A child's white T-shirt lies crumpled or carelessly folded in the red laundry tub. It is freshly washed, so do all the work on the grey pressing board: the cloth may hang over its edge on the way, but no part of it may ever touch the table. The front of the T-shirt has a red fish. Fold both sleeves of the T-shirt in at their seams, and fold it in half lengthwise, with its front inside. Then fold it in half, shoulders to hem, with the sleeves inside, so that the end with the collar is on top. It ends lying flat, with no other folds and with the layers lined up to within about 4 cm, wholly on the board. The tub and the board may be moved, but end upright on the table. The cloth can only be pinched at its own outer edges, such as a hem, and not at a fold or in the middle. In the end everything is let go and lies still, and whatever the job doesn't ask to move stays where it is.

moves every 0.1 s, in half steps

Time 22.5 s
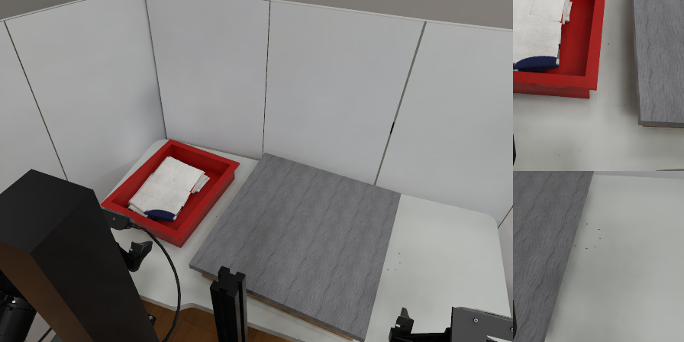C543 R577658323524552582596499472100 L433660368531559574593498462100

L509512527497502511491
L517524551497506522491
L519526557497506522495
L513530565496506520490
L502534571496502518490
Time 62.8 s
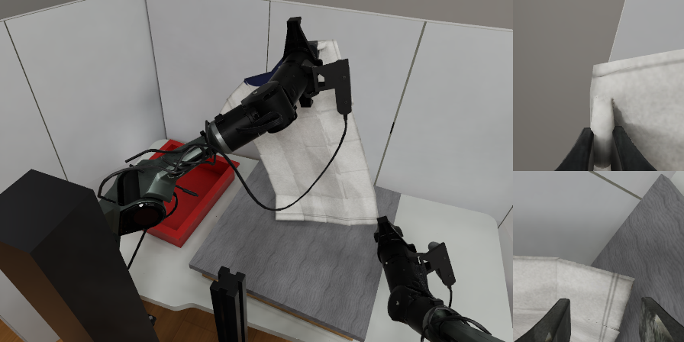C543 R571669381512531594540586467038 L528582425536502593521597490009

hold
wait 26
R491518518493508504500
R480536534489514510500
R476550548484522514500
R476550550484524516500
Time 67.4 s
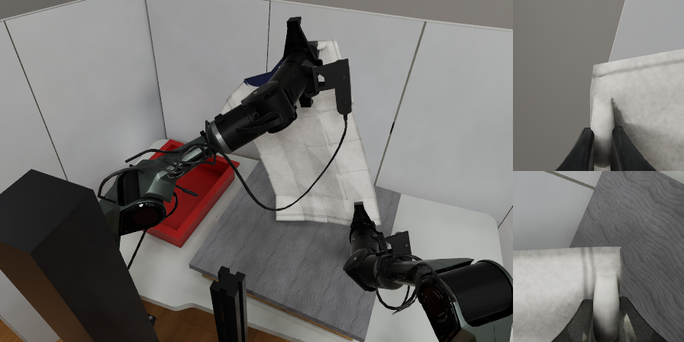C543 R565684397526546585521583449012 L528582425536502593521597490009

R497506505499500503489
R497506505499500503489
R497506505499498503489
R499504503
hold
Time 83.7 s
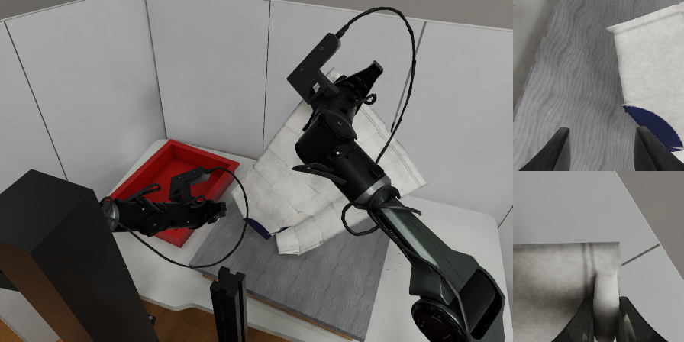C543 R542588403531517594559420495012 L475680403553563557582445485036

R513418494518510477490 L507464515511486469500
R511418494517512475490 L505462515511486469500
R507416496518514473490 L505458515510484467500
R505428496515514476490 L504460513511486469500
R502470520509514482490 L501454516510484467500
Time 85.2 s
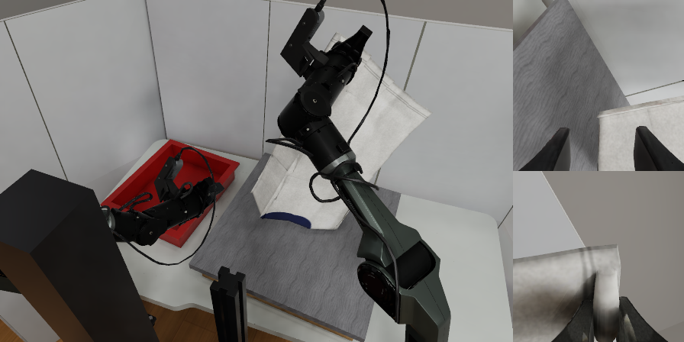C543 R545578418545497589540411477012 L475667410557533575552415498036

R514510516 L497490499506502500500
R514510516500504500490 L500492500
R516510516 L500496500
R514506510
R511500503
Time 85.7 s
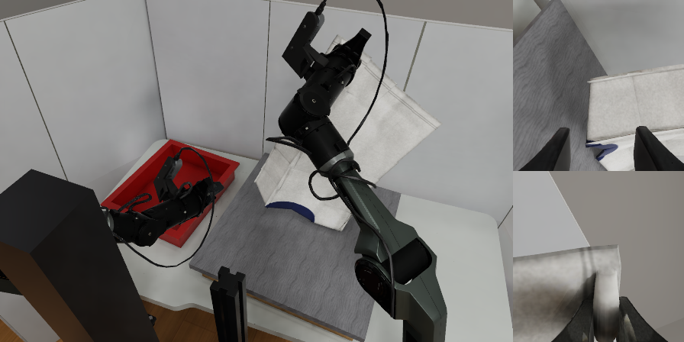C543 R546581420546497589539411477012 L475666409558532575552415496036

R510496499
R508498499
R508498499
R508498499
R508498499
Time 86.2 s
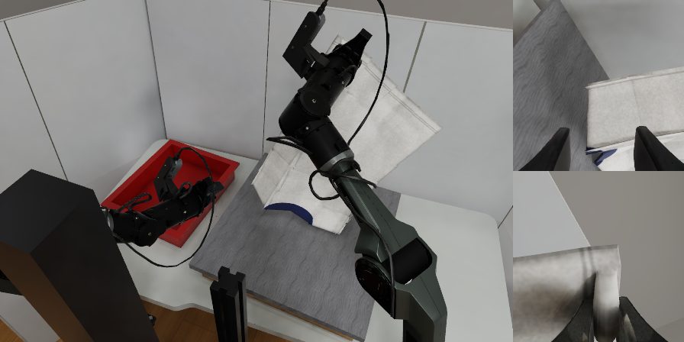C543 R547581421547497588539411477012 L475666409558532575552415496036

R508496497
R506494498
R503494497
R503494497
R503494497
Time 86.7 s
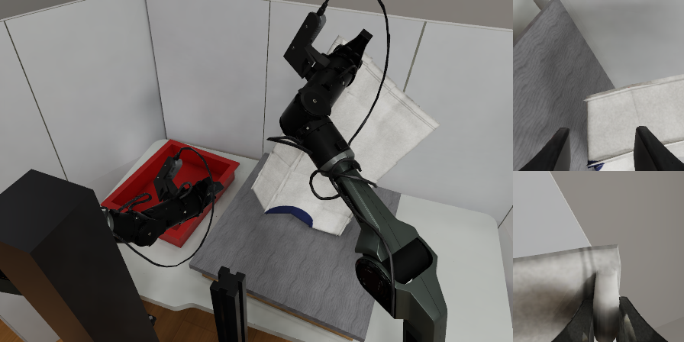C543 R547581421547497588539411477012 L475666409558532575552415496036

R503494497
R501496497
hold
hold
hold
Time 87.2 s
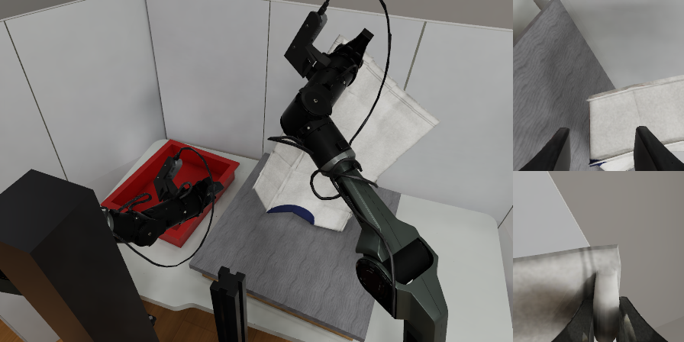C543 R547581421547497588539411476012 L475666409558532575552415496036

hold
hold
hold
hold
hold
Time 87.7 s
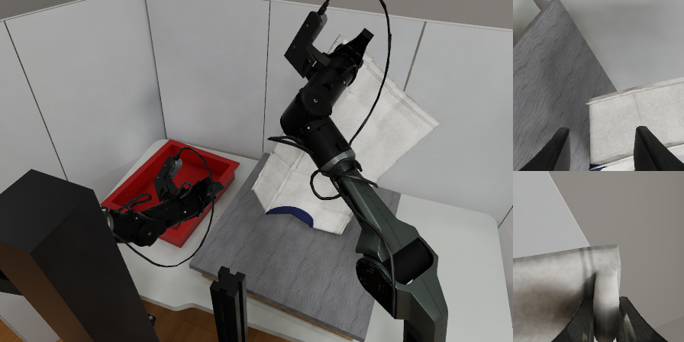C543 R547581421547497588539411476012 L475666409558532575552415496036

hold
hold
hold
hold
hold
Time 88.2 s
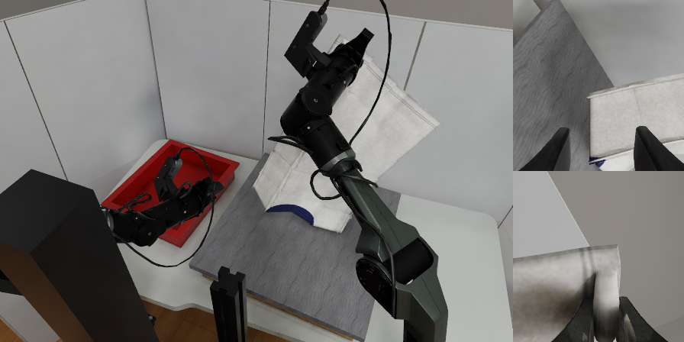C543 R547581421547497588539411476012 L475666409558532575552415496036

hold
hold
hold
hold
hold
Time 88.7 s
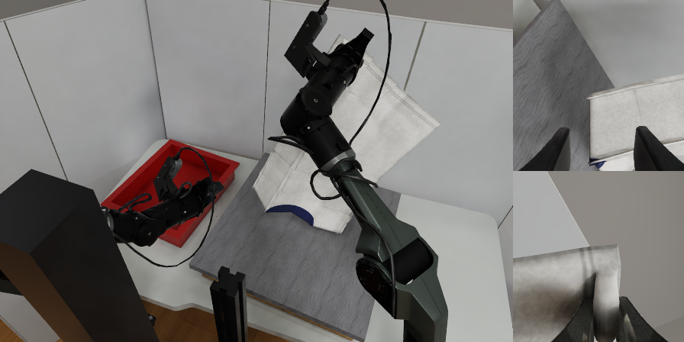C543 R547581421547497588539411476012 L475666409558532575552415496036

hold
hold
hold
hold
hold
hold
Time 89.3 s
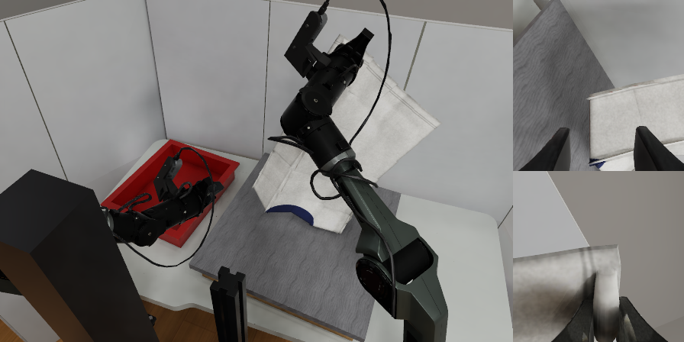C543 R547581421547497588539411476012 L475666409558532575552415496036

hold
hold
hold
hold
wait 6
L523516507496504499500
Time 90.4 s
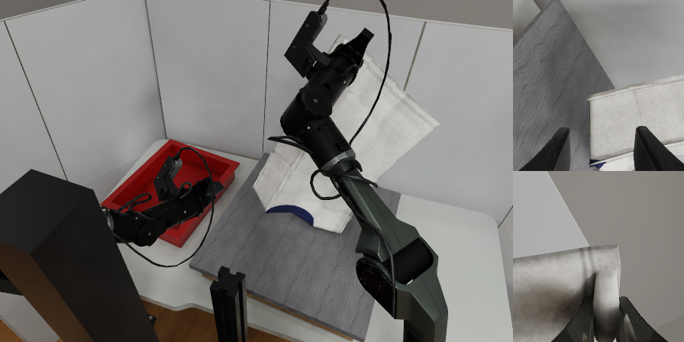C543 R547581421547497588539411476012 L475666409558532575552415496036

L547534514491510499500
L554534518493512498500
L563536519492514496500
L570538521492516496500
L563534519492514496500
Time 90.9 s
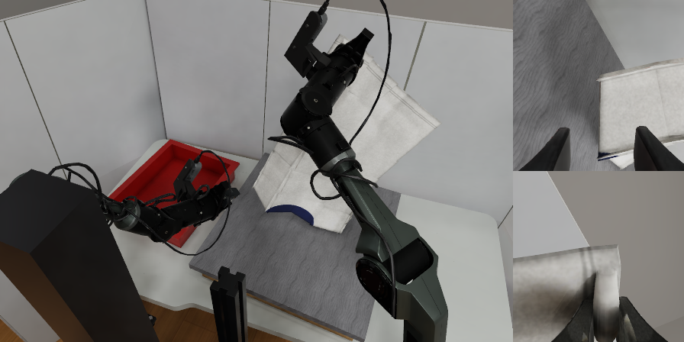C543 R547581421547497588539411476012 L484674412563537568552415498036

L563534519493514498494
L561532518493514498494
L556532517493512498500
L544524513495510497500
L537518515497506497500
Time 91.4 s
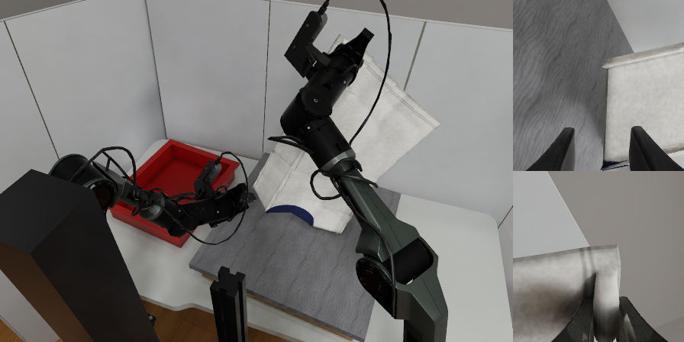C543 R547581421547497588539411476012 L495682415569541560552414499030

L531512517
L527510518
L524508515
L521506512
L520506510
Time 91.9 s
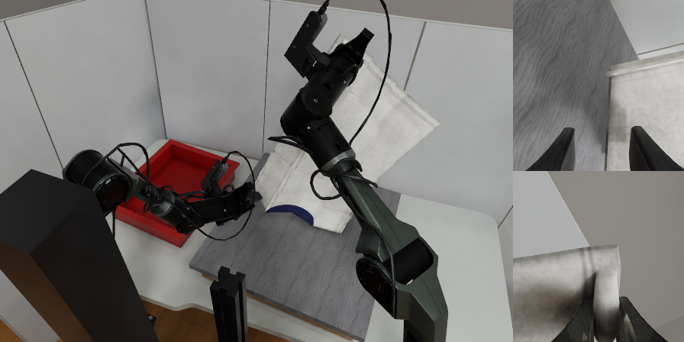C543 R547581421547497588539411476012 L499684418569541559552414500030

L520506510
L522506510
L520504508
L515502506502500499470
L509500503502500499470
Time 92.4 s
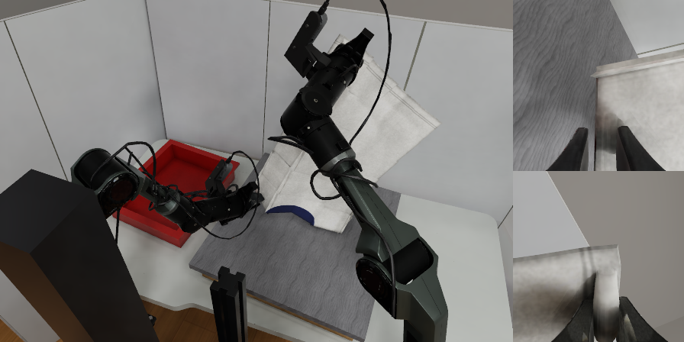C543 R547581421547497588539411476012 L501685420570541559551414500014

L507500502502500499485
L507502502502500499490
L507502502502502499490
L506500500502502499490
L504498501
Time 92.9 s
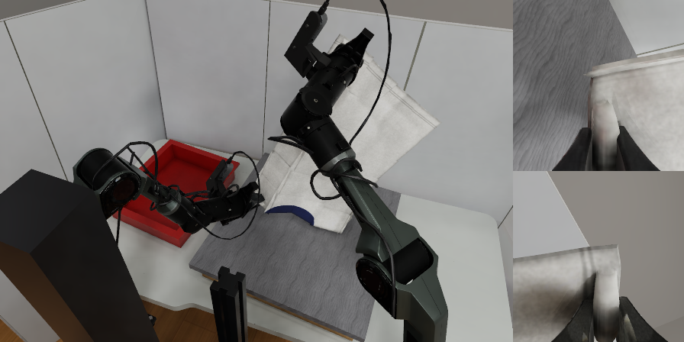C543 R547581421547497588539411476012 L502685420570541559551414499012

hold
hold
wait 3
R521506499501500510490 L493476517511500507490
R540512501504500520490 L486452534519500513490
R545514502503500522490 L483446539522500516490
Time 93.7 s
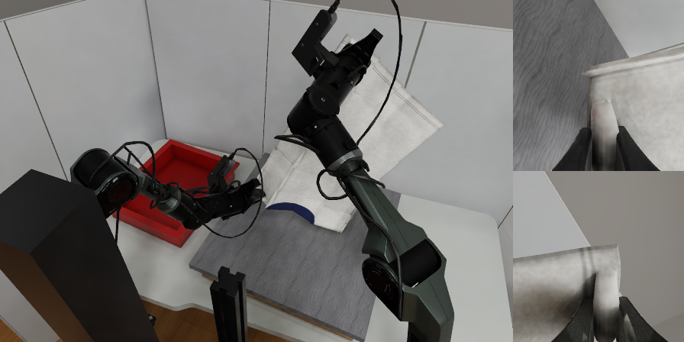C543 R552580420548498588543414474012 L502681423569539561554416493012

R546518506504498526490 L479440545523500518490
R547524508503496528490 L475436546526500521490
R537522509504496524490 L477446539521500520490
R539522508502496527490 L478444541522500522490
R543522509503496528490 L475440546523500526490
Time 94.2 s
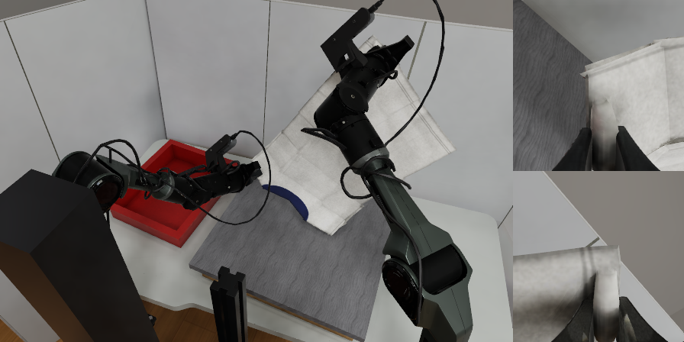C543 R563583420549503587557423471012 L500670432565537566563426479012

R534520508504496524490 L476450537520500521490
R537520509504496524490 L476444537520500523490
R539522510503496528490 L478438541521500525490
R531522511502496525490 L480448536518498522490
R531524511502496525490 L480442536520498523490
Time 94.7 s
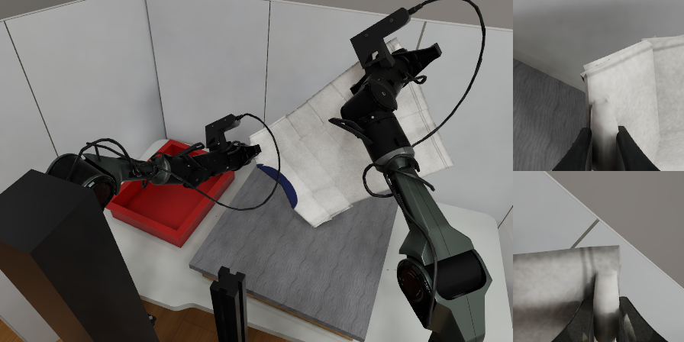C543 R572585420548508587569434469012 L498659440561536571573441466012

R533526510504494526490 L482436540521500527490
R527524510503496522490 L482444533517498520490
R528524510504496526490 L480438536518498522490
R531526511503496528490 L481432538521498525490
R527524510504496524490 L482442533516496522490
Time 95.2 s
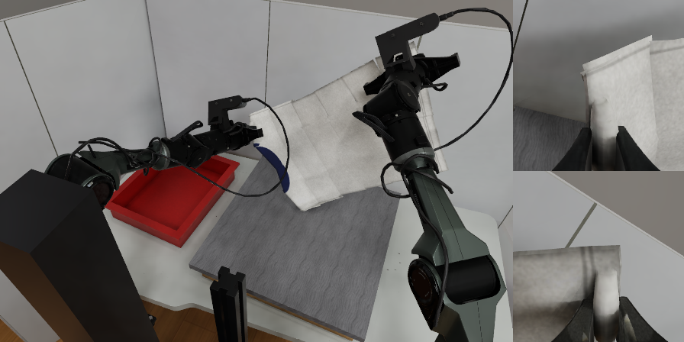C543 R580589421546513588578447467012 L497647447557534575580458458012

R527526510504496526490 L484440535518496523490
R529528511505496528490 L485436537519496525490
R523526511504496524490 L485448532513496521490
R523528511502496527490 L487448536514494523490
R525530513503496528490 L488444540517494526490
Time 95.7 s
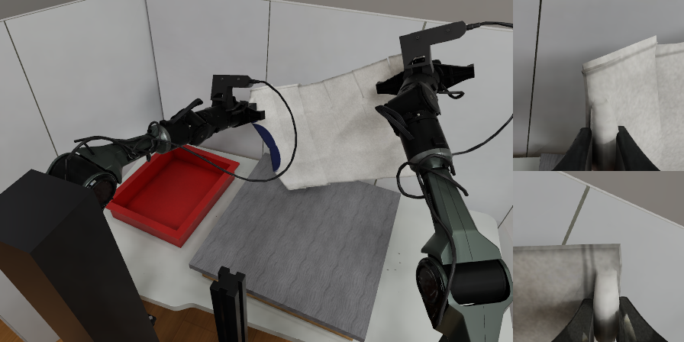C543 R586592422544517588585459466012 L496634454553531579585476453012

R523526511504496526490 L488452535514494523490
R521528514504496526490 L490444535514494523490
R520530515505496528490 L492438539514494523490
R518530515504496526490 L492444534514494523490
R518532515505496528490 L497442530515494520490
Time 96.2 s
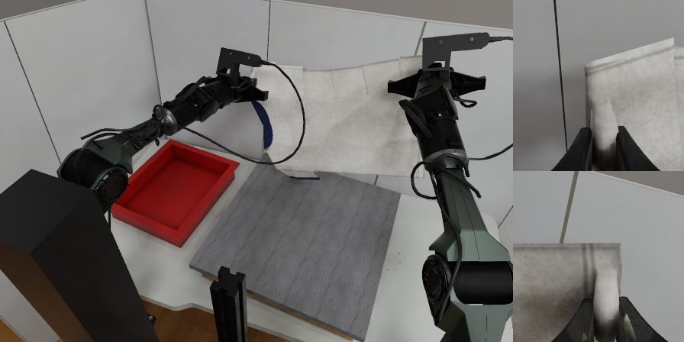C543 R592597424540522589591476465012 L496620463546528584588499453012

R518532517505496528490 L502438531515494520490
R516532518505496528490 L504440530515494520490
R514534518505496528490 L504434530518494522490
R513540521504496530490 L506430530518494522490
R512542523503498528490 L506434530517494520490
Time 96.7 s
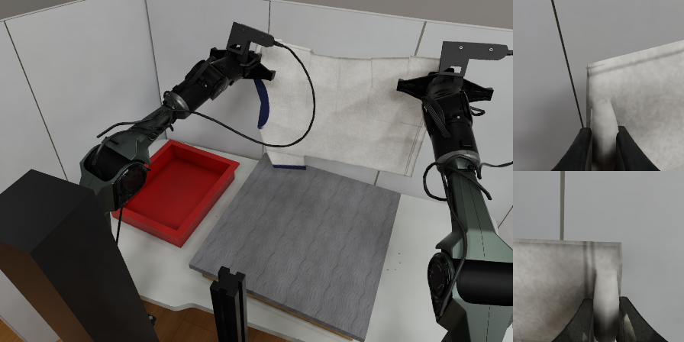C543 R596601426535524590593494465012 L500606470541521589588517456012

R496554499497498522490 L492478494504494518490
R481568475490498516490 L477522463488496515490
R474570458487498513490 L467548445480496511490
R470560447489498510490 L462552437477496508490
R465554444489498510490 L461550433478496505490
